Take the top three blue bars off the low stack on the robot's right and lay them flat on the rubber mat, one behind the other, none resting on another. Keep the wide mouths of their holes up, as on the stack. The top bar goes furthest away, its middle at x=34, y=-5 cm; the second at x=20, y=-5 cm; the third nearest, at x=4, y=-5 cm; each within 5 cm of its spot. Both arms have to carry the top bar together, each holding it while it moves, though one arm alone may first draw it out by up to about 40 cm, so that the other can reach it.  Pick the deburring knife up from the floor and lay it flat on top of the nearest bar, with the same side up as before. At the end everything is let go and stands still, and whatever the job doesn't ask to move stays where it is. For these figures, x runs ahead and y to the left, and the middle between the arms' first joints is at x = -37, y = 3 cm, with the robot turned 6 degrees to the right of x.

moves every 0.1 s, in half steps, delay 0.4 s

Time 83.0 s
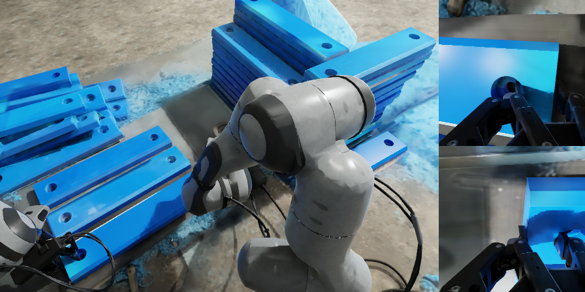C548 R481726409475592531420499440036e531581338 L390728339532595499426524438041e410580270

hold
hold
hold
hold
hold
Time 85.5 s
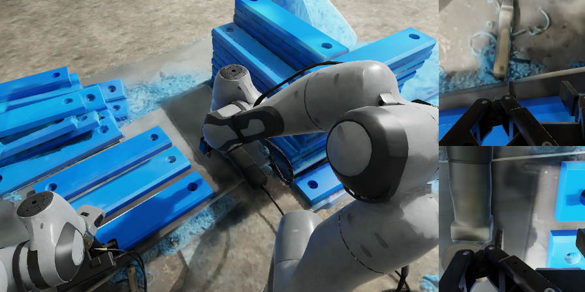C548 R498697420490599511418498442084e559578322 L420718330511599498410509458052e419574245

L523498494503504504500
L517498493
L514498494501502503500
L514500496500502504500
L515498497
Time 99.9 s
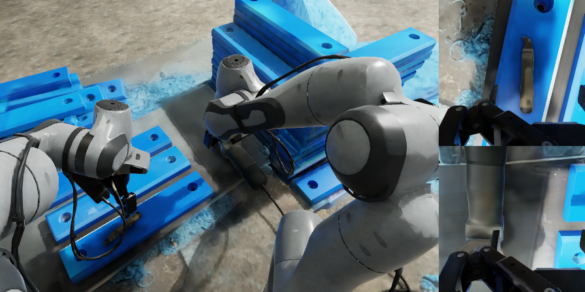C548 R502694422493599509418499442087e559578322 L424697365482596480425500566087e422580271

hold
hold
hold
hold
hold
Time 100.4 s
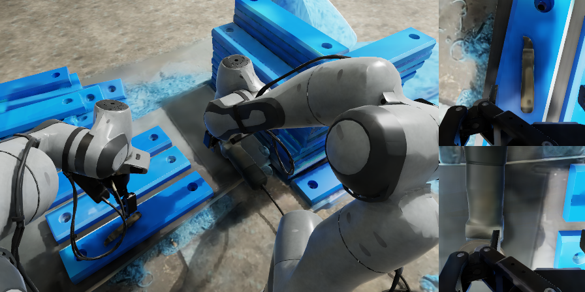C548 R502694422493599509418499442087e559578322 L424697365482596480425500566087e422580271

hold
hold
hold
hold
hold
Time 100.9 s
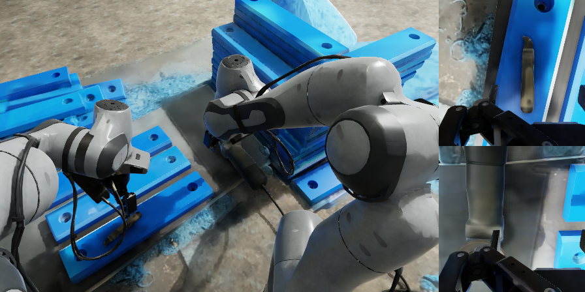C548 R502694422493599509418499442087e559578322 L424697365482596480425500566087e422580271

done
